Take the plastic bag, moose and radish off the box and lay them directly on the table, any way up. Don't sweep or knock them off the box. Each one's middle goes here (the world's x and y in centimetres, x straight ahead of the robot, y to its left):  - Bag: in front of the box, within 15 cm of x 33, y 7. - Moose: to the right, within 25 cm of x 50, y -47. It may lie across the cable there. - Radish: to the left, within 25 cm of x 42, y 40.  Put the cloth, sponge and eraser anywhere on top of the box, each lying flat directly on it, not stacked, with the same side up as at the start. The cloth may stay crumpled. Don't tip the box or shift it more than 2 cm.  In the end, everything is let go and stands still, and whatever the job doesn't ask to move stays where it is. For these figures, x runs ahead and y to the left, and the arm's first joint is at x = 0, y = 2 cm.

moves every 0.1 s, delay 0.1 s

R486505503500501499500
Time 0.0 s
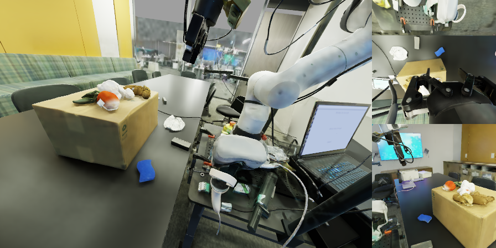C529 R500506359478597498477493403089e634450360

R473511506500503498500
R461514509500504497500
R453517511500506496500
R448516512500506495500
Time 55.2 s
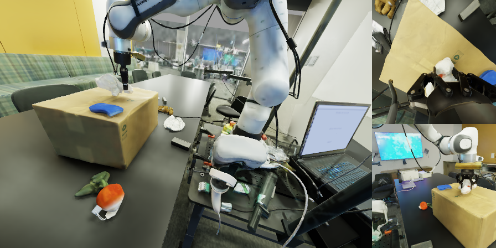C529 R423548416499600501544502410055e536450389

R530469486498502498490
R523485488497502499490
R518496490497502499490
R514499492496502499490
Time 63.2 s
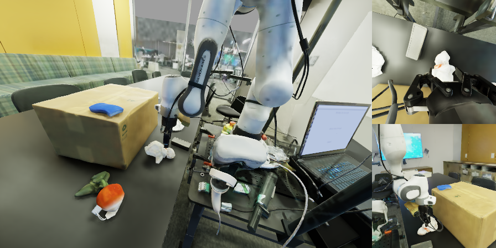C529 R489605380500600498496498400076e543444380

R545479530502512500500
R543489531502511499500
R541499534501512499500
R535505534501512500500
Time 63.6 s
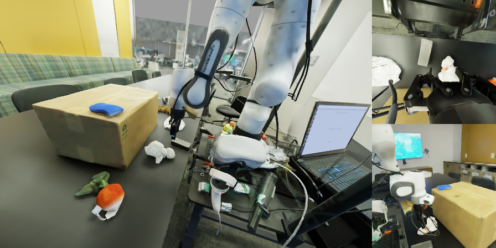C529 R499599388500600499483499402076e555438378

R531508533501512501500
R523507525501508501500
R519511519501507501500
R514513514501506501500
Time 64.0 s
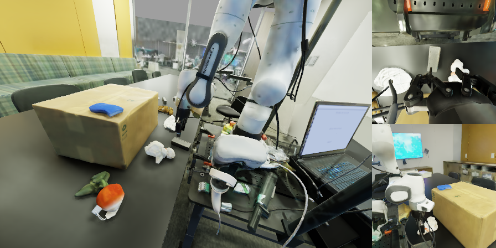C529 R505600397501600499471499404076e555438380

R513515512501506501500
R512515510501505501500
R511513507501504501500
R509511506501504500500
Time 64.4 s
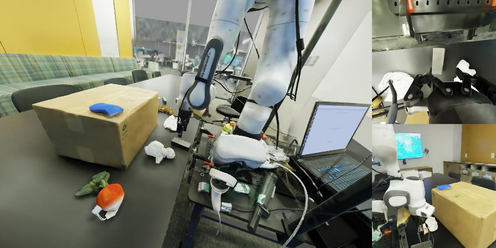C529 R508604401500600499466500406076e552440384

R508509505501504500500
R506508505501504501500
R504508505501504501500
R504506504501503501500
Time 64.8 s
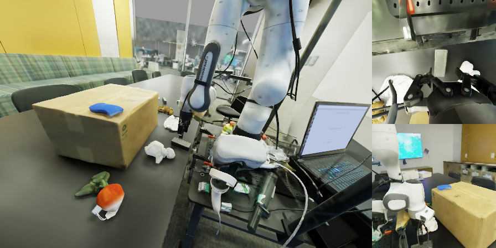C529 R510607402501600500463500407076e549441386

R503504504
R502502502
R501501502
hold
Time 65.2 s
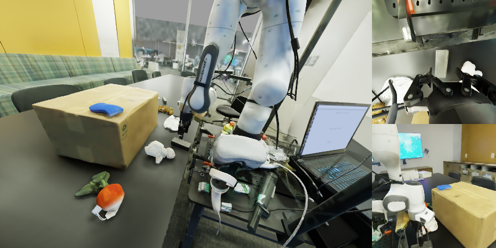C529 R510608403501600500462500407076e547442387

hold
hold
R502500499
R502500499
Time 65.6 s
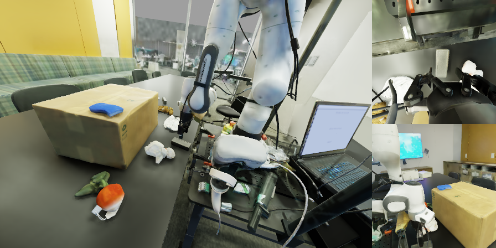C529 R510608404500600500461500408076e547442387

R503499499
R503499499
R503499499
R502499499
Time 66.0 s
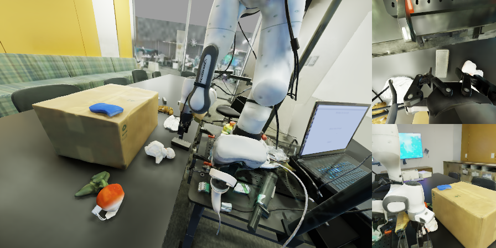C529 R510609403500600500461500408076e547443387

hold
hold
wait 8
R499514500
R498529500500501500500
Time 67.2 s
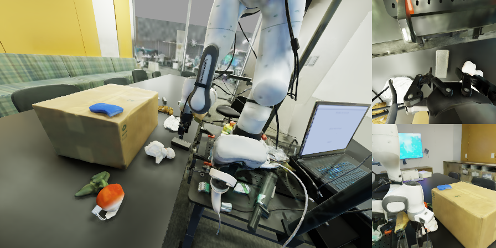C529 R511608403500600500461500408076e546443387

R498532499
R498542499
R497547500
R495544502
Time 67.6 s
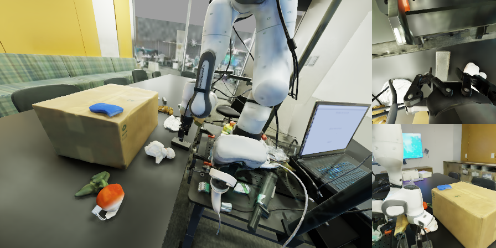C529 R511614403499600501461501408076e541447390

R495540502
R495531502
R495523502
R495517502
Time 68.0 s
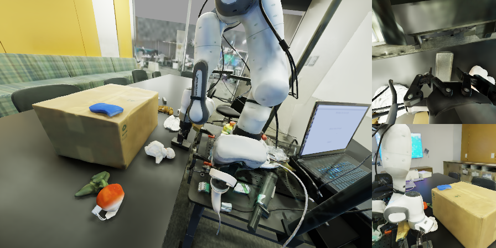C529 R511622403499600501460500408076e533454394

R496513502
R497511502
R497510502
R498510501499500499460
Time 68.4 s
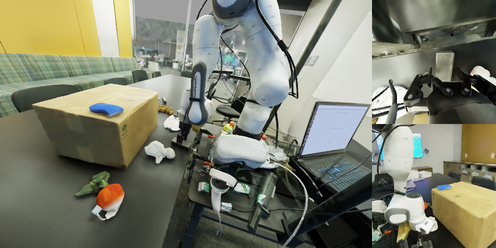C529 R511623403499600501460500408076e531456394

R498511501499500499460
R498510501499500499460
R499508501499500499460
R499505501500500500460
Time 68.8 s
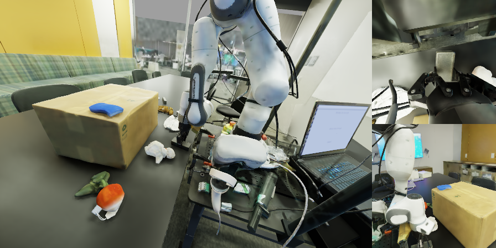C529 R510625403500600500460500408051e530457395

R500504501500500500460
R500496501500500500460
R500489501
R499472501
R499456501500498500490
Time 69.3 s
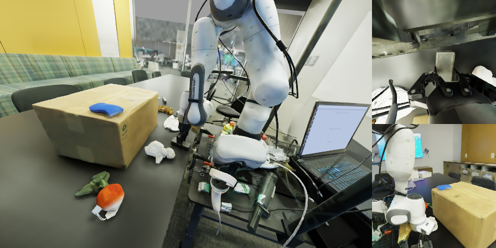C529 R510624403500600500460500408051e531456395

R493437498500497499490
R490421495500495499490
R484413490500494500490
R492430490500495500490
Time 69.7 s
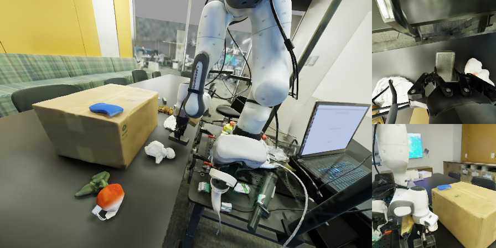C529 R504613404500600500462500407051e540447389

R493432490500496500490
R492434490500496499490
R486430489500496499490
R477425488500495500490
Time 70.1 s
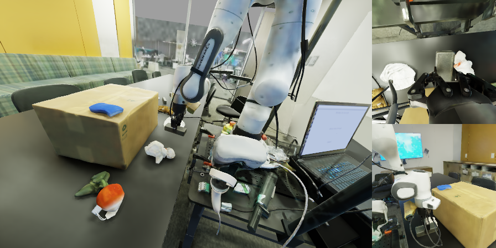C529 R497595401500600500467500406051e558437379

R472423487500495500490
R468424485499495500490
R466427484499494500490
R461432483498494500490
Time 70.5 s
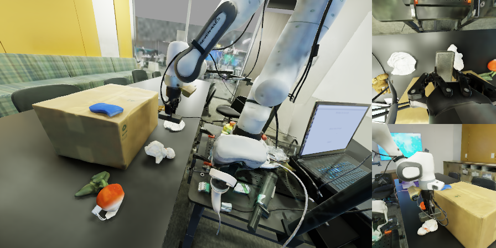C529 R487574400499600502472501404051e571433371

R458437483498494499490
R471457486498496499490
R485475489498497498490
R498490492498498498490
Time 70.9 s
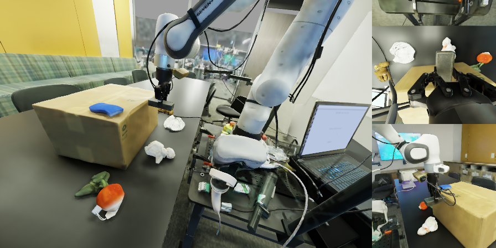C529 R475557397498600501476501403051e575433368

R503497492499499498490
R504499493
R504498493
R503498494
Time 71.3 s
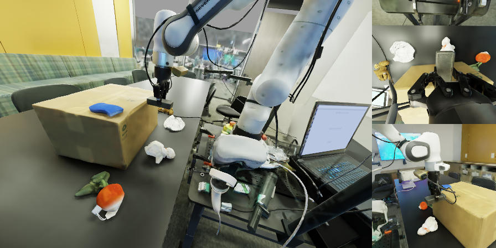C529 R475556396499600501477501403051e575433368

R502497496
R501497498
R500497499
R501497500
